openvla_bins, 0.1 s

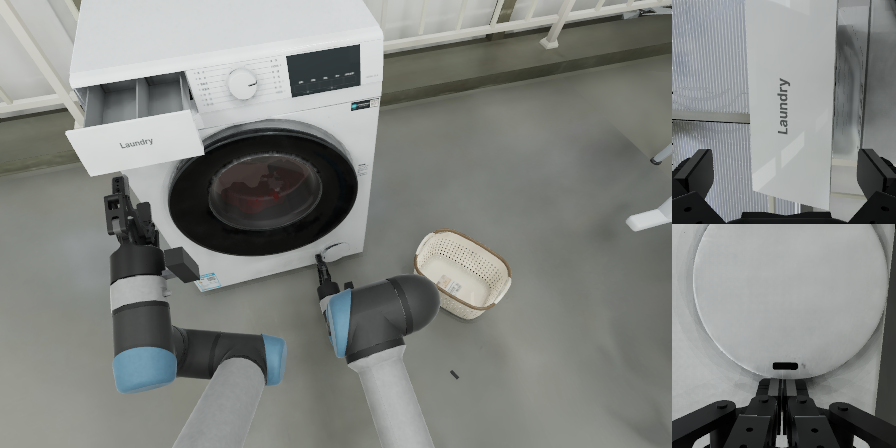R -59 124 1352, -27 -79 54, -1 57 82, 1. L -333 -49 634, -26 -89 38, -6 40 91, 85. Camera 1273, 0 -58 -82

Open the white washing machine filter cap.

130 131 125 128 128 128 0 128 128 128 128 128 128 255
